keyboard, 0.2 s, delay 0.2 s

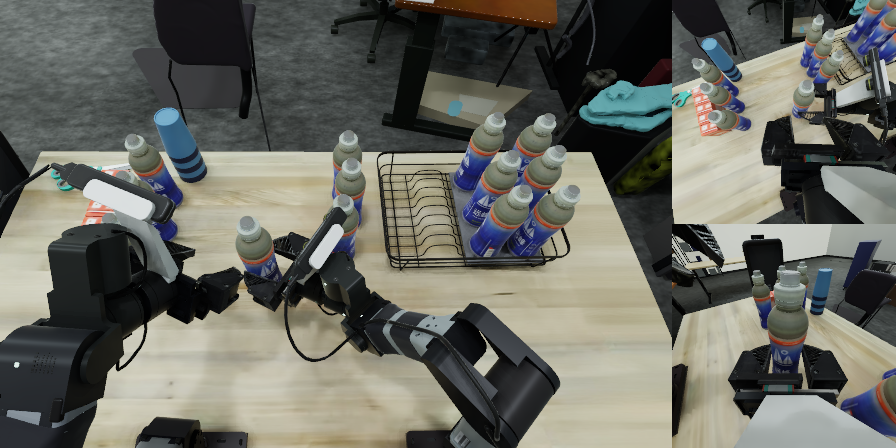R -138 696 324, -86 20 48, 49 4 87, 61. L -185 547 255, 31 66 68, 91 0 -41, 68. Camera 848, 1 86 50, 100 -1 0

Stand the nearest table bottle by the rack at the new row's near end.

R> a4 q1 x41 L> d3 f1 w5 x1
